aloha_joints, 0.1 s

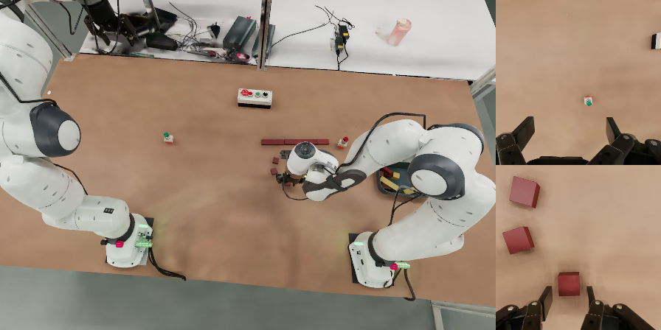R joints 12 18 36 -146 -26 158 67, 267 -166 24, 0 0 -100, 9 -100 0, 47. L joints -1 6 -1 -80 -3 86 1, 584 515 483, 0 -8 -100, -3 -100 8, 88. Camera -141 14 1178, 39 1 -92, 8 -100 2
[-0.019, 0.110, -0.009, -1.399, -0.053, 1.497, 0.024, 1.00, 0.210, 0.316, 0.628, -2.542, -0.461, 2.762, 1.173, 0.53]

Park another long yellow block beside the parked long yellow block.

[-0.019, 0.110, -0.009, -1.399, -0.053, 1.497, 0.024, 1.00, 0.206, 0.322, 0.633, -2.534, -0.455, 2.757, 1.166, 0.53]
